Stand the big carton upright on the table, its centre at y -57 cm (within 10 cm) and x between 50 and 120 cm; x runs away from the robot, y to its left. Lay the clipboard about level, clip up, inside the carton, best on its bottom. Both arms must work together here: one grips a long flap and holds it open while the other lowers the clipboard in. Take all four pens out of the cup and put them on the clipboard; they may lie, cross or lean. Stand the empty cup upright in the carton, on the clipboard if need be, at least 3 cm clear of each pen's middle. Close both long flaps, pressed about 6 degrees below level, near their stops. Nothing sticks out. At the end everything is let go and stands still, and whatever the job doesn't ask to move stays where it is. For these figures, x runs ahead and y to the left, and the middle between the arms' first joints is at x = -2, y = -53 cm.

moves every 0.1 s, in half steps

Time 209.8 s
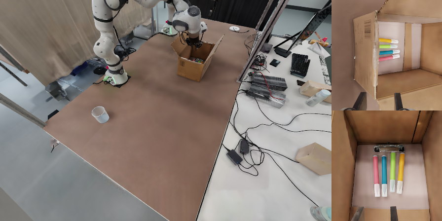C555 R559652510522588543588501453033e432555484 L598620584475585454459448425034e535547704

R448480419
R448490419
R451494422
R449496423500500500500
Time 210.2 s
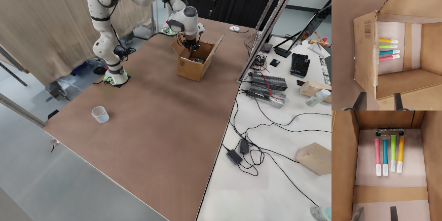C555 R551650497521589541588501453033e425552483 L598620584475585454459448425034e535547704

R449496423500502500500
R450496426500504500500
R449494427500506500500
R445494428501508502500
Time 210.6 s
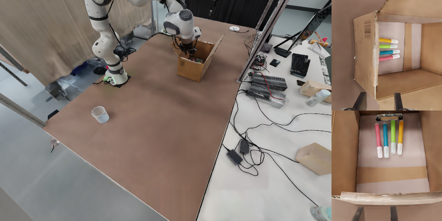C555 R543650485520589540587503450033e420550481 L598620584475585454459448425034e535547704

R445492430499510503500
R445492428499512503500
R442492427499514503500
R443494429497514503500
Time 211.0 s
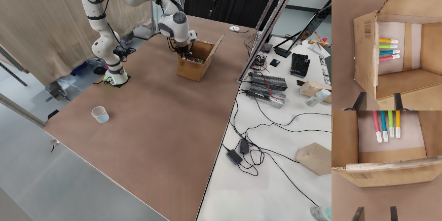C555 R536650476520590539583505445033e415548481 L598620584475585454459448425034e535547704

R440494428498516505500
R438494427496516508500
R438496427494518508500
R437496425495520510500
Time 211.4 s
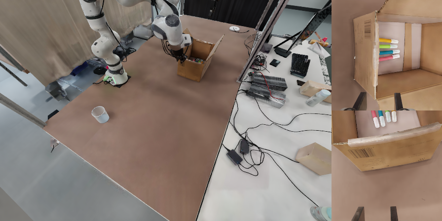C555 R525650464521590538578508437033e408546481 L598620584475585454459448425034e535547704

R437496425493522511500
R438494427493522511500
R437494425493522511500
R437494425493524511500
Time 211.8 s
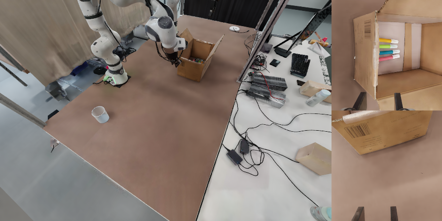C555 R515650453519592535570512430033e403545482 L598620584475585454459448425034e535547704

R440494426495524510500
R437494425495524510500
R435494425493524511500
R436494427493524511500
